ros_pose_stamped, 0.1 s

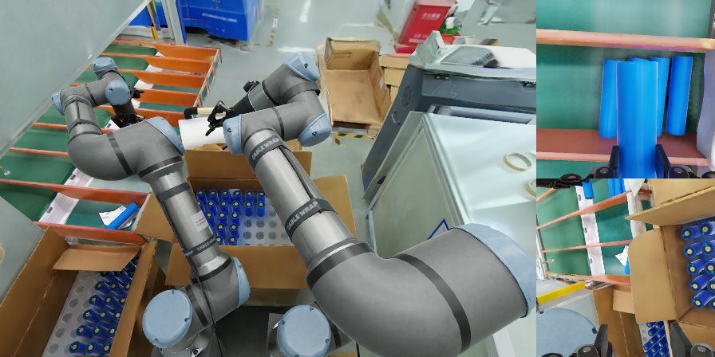R 421 113 524, -6 69 -72, -13 -72 -68, 56. L 715 570 223, -4 -3 -100, 6 -100 3, 33. Camera -124 -67 1063, 62 4 -79, 10 -99 3
right_pose: {position: {x: 0.4209, y: 0.1129, z: 0.5238}, orientation: {x: -0.926, y: 0.051, z: 0.052, w: 0.371}}
right_gripper: {position: 0.0565}
left_pose: {position: {x: 0.7153, y: 0.5703, z: 0.2232}, orientation: {x: 0.999, y: 0.028, z: -0.020, w: 0.015}}
left_gripper: {position: 0.0327}

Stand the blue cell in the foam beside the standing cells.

right_pose: {position: {x: 0.4432, y: 0.1399, z: 0.5210}, orientation: {x: -0.904, y: 0.058, z: 0.092, w: 0.414}}
right_gripper: {position: 0.0562}
left_pose: {position: {x: 0.6690, y: 0.5017, z: 0.3023}, orientation: {x: 0.984, y: 0.149, z: -0.077, w: 0.056}}
left_gripper: {position: 0.0004}
